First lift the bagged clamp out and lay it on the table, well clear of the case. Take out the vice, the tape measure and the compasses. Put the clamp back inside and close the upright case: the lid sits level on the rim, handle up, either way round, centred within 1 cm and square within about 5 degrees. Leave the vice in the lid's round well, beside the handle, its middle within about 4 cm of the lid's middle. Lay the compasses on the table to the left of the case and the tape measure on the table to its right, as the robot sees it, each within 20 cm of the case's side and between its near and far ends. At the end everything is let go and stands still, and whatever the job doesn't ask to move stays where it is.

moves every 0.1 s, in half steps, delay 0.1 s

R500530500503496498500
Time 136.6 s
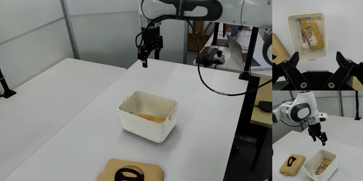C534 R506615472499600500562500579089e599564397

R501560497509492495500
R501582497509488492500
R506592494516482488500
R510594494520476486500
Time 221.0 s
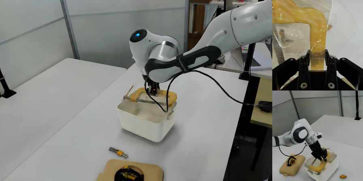C534 R511653474519593532531463588037e599563392

R462518490494498501490
R462518490495498503490
R465516492495498503490
R469514495495498503490
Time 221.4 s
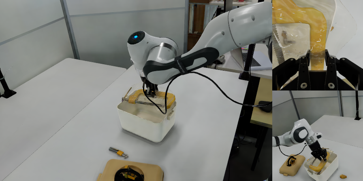C534 R509654473519593532531464588037e598563393

R473510497
R476510498
R476510498
R478510499
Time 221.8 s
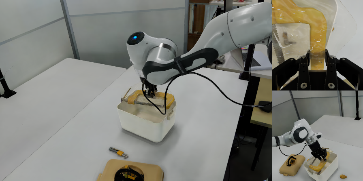C534 R508655472519593532531464588037e597563393

R484508500
R492504502
hold
R504498502
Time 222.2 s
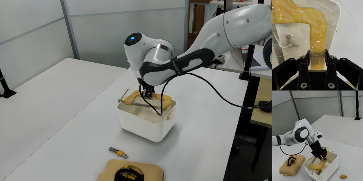C534 R505656472518594530531466589037e595564394

R504496500
R503496498
R505498497
R505498497
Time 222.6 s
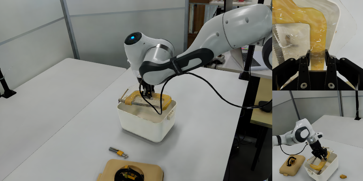C534 R505656472518594530530466589037e595565394

R505498497
R505498497
R505498497
R505498497
R505512497
R505526497
R505550497
R503572498
R500588500
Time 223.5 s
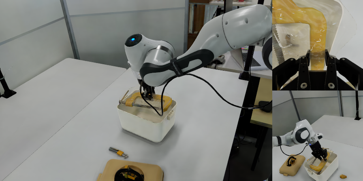C534 R506659472518594529530466589037e594565394

R499596503
R499598505
R499596505
R498568508504504500490
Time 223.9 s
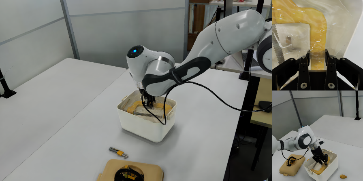C534 R506671471518594528529468590037e592566396

R499560510506502499490
R499554510507502500490
R499554510507502500490
R501544509507502500490
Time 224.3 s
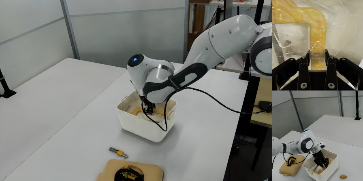C534 R506680471518595527529469590037e589568398

R501540509507502500490
R501536509507502500490
R501534509507502500490
R501528509506502499490
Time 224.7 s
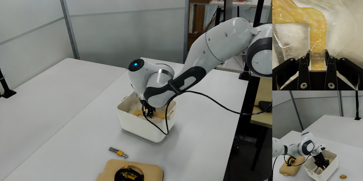C534 R506685471518595527529469590037e587569399

R501526509506502499490
R500528507506502499490
R498530508507502500490
R499532510507502500490
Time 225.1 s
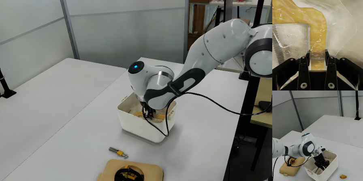C534 R506687471518595527529469590037e586570399

R501526509507502500490
R500520507507502500490
R500514507507502500490
R500512507507502500490
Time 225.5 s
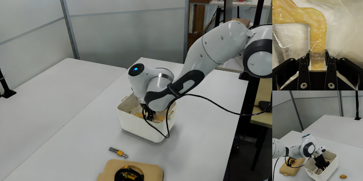C534 R506689471518594527529468590037e586570400

R500512507507502500490
R500512507506502499490
R499510505
R498508501
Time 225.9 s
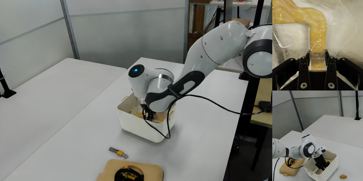C534 R506690472518594529530466589037e585571400

R498506501
R497506499
R497506499
R497506499
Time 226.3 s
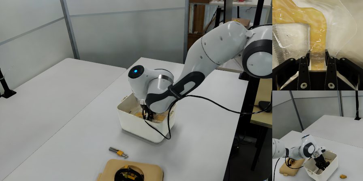C534 R506690472518593530530465589037e585571400

R497506499
R497506499
R497506499
R497506499
R497506499
R499506498
R499502498498500501514
R499500498498500501512
R499498498498500501512
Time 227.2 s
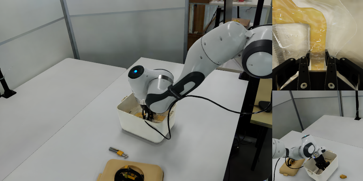C534 R506690472518593530530465589039e585571400

R499496498498500501507
R498450501
R500402504
R498364489
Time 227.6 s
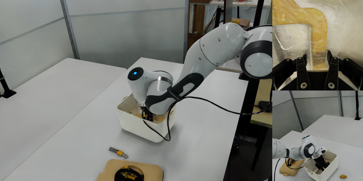C534 R505691472519594530530465589048e585571400

R504342472
R503344438491496501500
R501356414486494504500
R497374393481492504488
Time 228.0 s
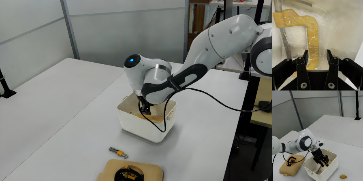C534 R502674469517593531532464588048e589568396

R497388381481490504488
R498408383481490504489
R497422388481490504500
R503434403483490503500
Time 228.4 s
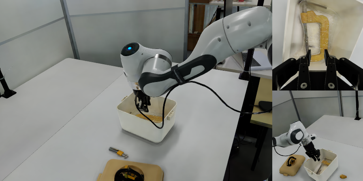C534 R498661454514595526531470590036e595564391

R503444406483492503500
R501450402483492503500
R500456405485492502500
R497462400485492502500
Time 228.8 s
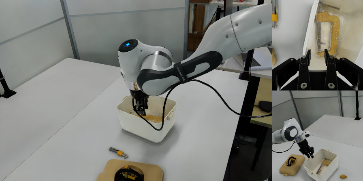C534 R495656442511597522530476592036e598562388

R493468397485492502500
R494472404486494504500
R493476402486496504500
R492480400484496505500
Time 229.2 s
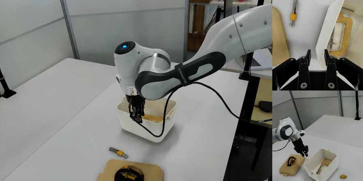C534 R491655429508598518527481594036e598562385

R495482405486496504500
R493486405486496504500
R491492401486496504500
R489496407486496504500
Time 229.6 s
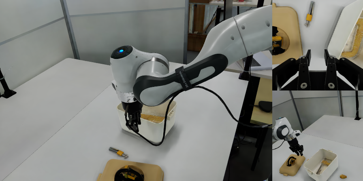C534 R487655416506599513526486596036e598562384

R487502406484496505500
R484506405485496506500
R483508412485496506500
R482512411485496506500
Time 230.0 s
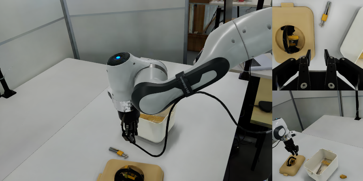C534 R483658403505600508524491597036e596562382

R482512413485496506500
R483512420488496507500
R490506439490496506500
R496508449491498505500
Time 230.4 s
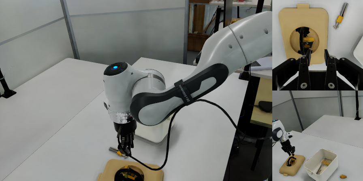C534 R479662392502600504523496597036e594563382

R499508459492498502500
R499508463494498501500
R501508467494498501500
R501504469495498503500
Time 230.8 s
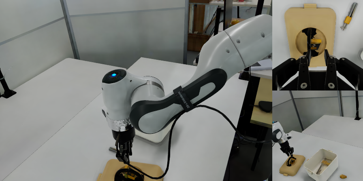C534 R478665387502600503522497597036e592564381

R501502474495498503500
R505498476
R505498476
R505498476
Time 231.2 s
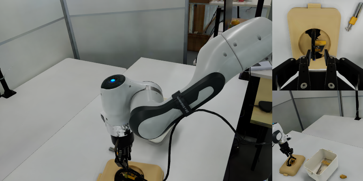C534 R477668384501600502522498597036e590564381

R505494481
R507490484
R508488490
R509484492
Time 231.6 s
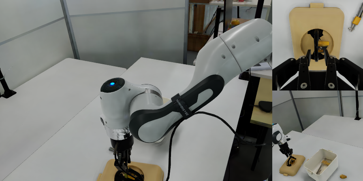C534 R476669382501600502522498597036e590565381

R509484492
R509484492
R509484492
R509484495
R510486497
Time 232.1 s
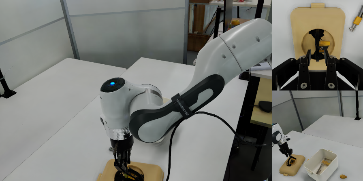C534 R476669381501600501523499597036e590565381

R510492501
R508498502
R505502504
R502502503
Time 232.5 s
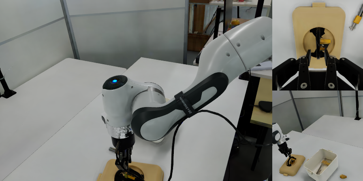C534 R477667381500600500522500598036e592564380

R499502503
hold
hold
hold
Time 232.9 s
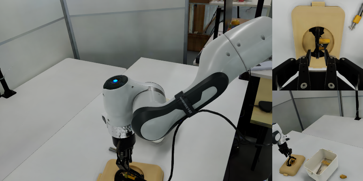C534 R478667381500600500521500598036e592564381

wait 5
R496512500
R496522500
R496532500
R496538500
R496538500
R496530500
R496526500
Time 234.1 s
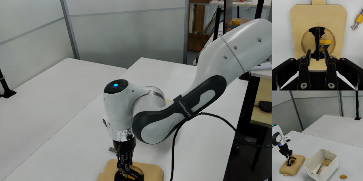C534 R478671381501600500521500598036e591564381

R496524500
R494524501
R494524501
R495524503
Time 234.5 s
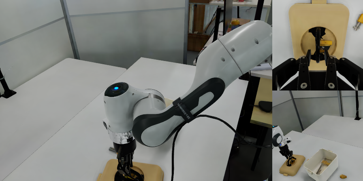C534 R478674381501600500521500598036e590565381

R495520503
R495516503
R495512503
R495510503
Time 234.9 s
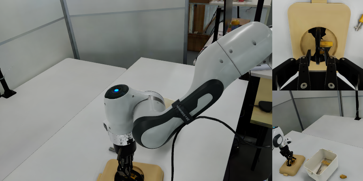C534 R478675381501600499521501598036e589565381

R497508502
R498506504
R499502503
hold
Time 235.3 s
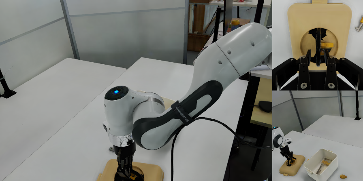C534 R477677381500600499521501598036e589565381

hold
R500498500500504500464
R500498500500504500464
R500498500500502500465
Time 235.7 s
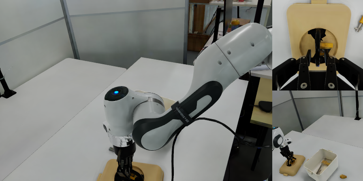C534 R477677381500600500522500598028e588565381

R500498500500500500481
R500498500500500500490
R500498500500500500490
R500498500500500500490
hold
R502456511
R504416523500504500490
R510380545500508500490
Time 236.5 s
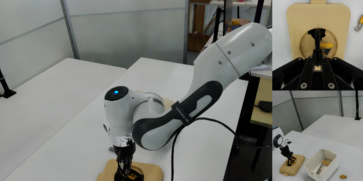C534 R477676381500600500522500597011e589565381

R519358563499514498490
R525356578497516499490
R529366581496518498490
R530378582494518497490
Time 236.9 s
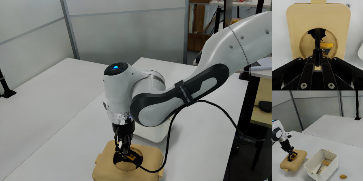C534 R478658392499600503529497596011e595563381

R530386582492516498490
R529392585492516498490
R529398589490514499490
R529416585490512499490
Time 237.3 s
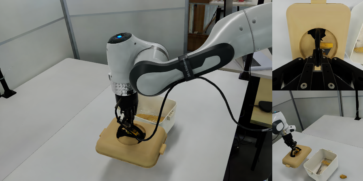C534 R482642407500600504540496592011e600561382

R528432579490510499490
R527448570490508499490
R526462568490506499490
R525470571490506499490
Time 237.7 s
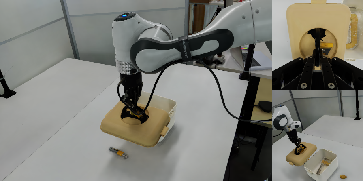C534 R486633422500600504548496588011e601561384

R525476571490504499490
R525484574490506499490
R522490577489506502490
R518494575489506502490
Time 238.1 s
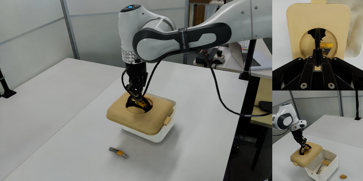C534 R491631435501600504553496585011e602561386

R516500579489502502490
R514504580491498501490
R511506577491496501490
R508516572491496501490
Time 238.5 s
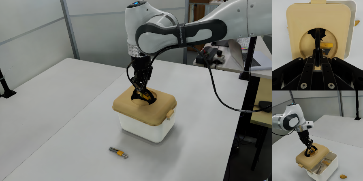C534 R496632448501600504557496582011e601561389

R502522563490494503490
R499524554490494503490
R495522542491494505490
R490514531493494504490
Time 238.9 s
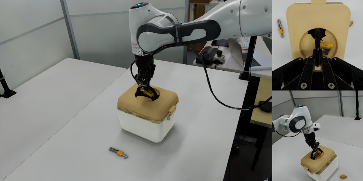C534 R500636459503600503557496582011e599563392

R486514515494494506490
R482512506494494506490
R484514500494494506490
R486510499494494506490
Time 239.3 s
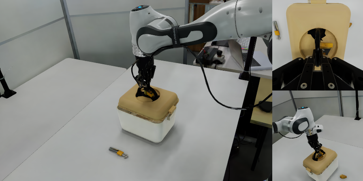C534 R500639462503600503558496582011e598563394

R489512497494494506490
R491514496494494506490
R493518495493494504490
R493518495493494504490
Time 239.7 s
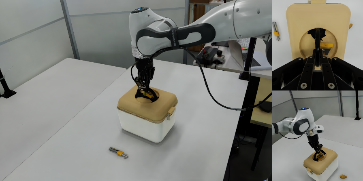C534 R499641462503600503557496582011e597564394

R493514495494494506490
R493508495494494506490
R494506494494494506490
R494506494493494504490
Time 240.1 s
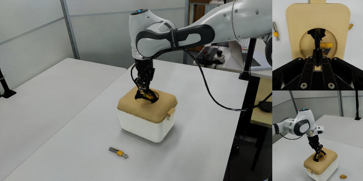C534 R499643462503600503557496582011e597564394

R494506494493494504490
R494506494493494504490
R495506496493496504490
R496504498495496503490
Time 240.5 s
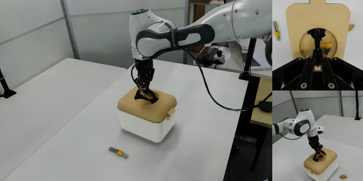C534 R499643462502600502556498583011e597564394

R496504498
R496504498
R496504498
R498504497
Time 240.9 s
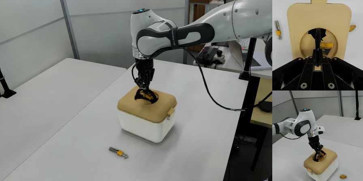C534 R498643462500600500555500584011e597564395

R498504497
R498504497
R498504497
R498504497
R499504498
R499502498500502500521
R499502498500502500521
R499500498500502500521
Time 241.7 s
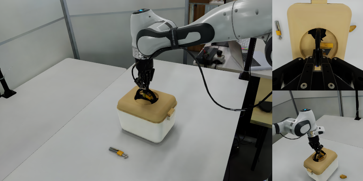C534 R498643462500600500555500584015e597564395

R500494500502500499512
R503448505
R504406507
R507368508
